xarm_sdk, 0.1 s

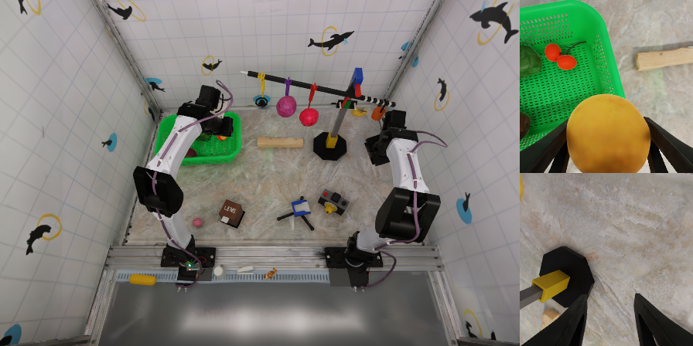R 347 -392 167, 41 -11 -91, -89 -29 -36, 37. L 434 167 221, 48 -19 -86, -21 -97 10, 54. Camera -177 1 945, 50 4 -87, 1 -100 -4
right.set_servo_cartesian([346.6, -392.5, 167.4, -158.3, -12.4, -76.8])
right.set_gripper_position(325)
left.set_servo_cartesian([434.0, 167.1, 220.6, 173.6, -30.3, -8.7])
left.set_gripper_position(475)

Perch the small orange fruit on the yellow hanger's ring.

right.set_servo_cartesian([346.6, -392.6, 167.5, -158.3, -12.4, -76.8])
right.set_gripper_position(319)
left.set_servo_cartesian([432.7, 132.0, 263.7, 176.6, -46.1, -5.5])
left.set_gripper_position(427)
